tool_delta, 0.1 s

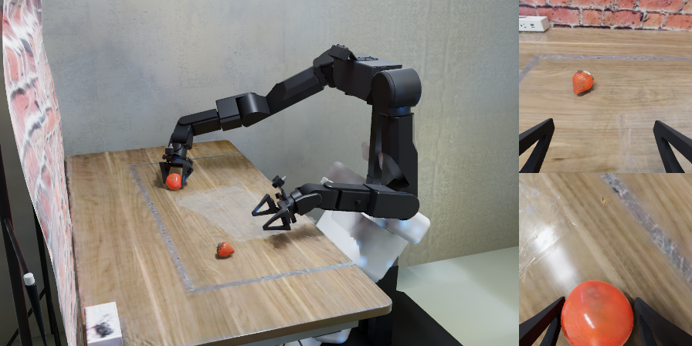R -319 763 1999, -15 82 -56, -97 0 26, 69. L 4 717 1560, -89 33 -30, -32 -1 95, 99. Camera 792, 0 34 94, 100 0 0

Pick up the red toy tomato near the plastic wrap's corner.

R502499501500502500459
